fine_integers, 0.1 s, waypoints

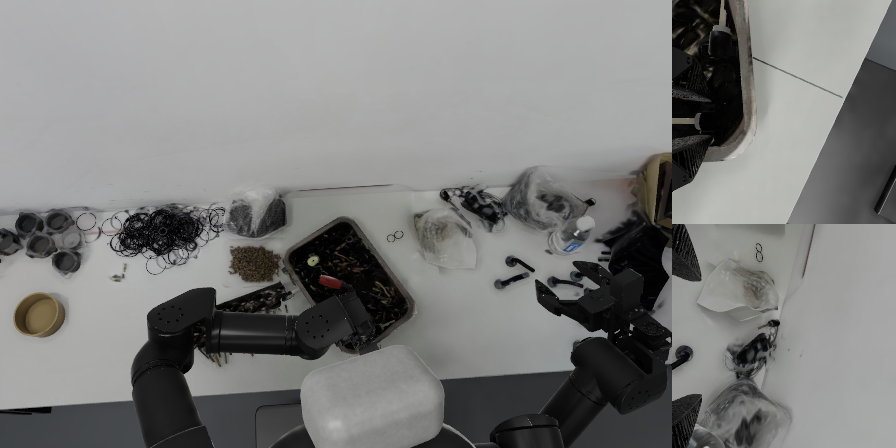R 374 -450 223, 76 30 -58, 36 -93 -1, 92. L 291 -10 51, 1 0 -100, -40 92 0, 29. Camera 78 37 1341, 36 -2 -93, -7 -100 0
37406,-45041,22275,-25990,-4729,-13408,9240,29109,-1039,5139,-6428,30686,5,2865

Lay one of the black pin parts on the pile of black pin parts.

37406,-45041,22275,-25990,-4729,-13409,9240,28977,-1135,5027,-6571,30741,1,2146
